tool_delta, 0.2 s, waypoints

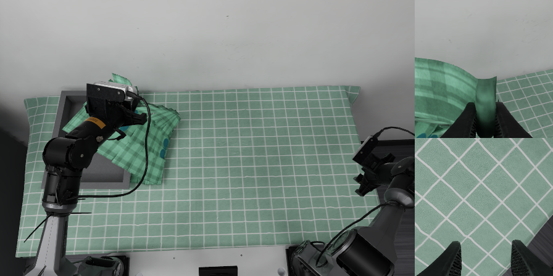R 467 876 238, 1 97 25, 67 -19 72, 36. L -179 622 356, 33 49 80, 94 -17 -29, 11. Camera 1046, 0 93 38, 100 0 0

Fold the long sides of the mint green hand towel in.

R500500500500500500499 L547505446496518518489
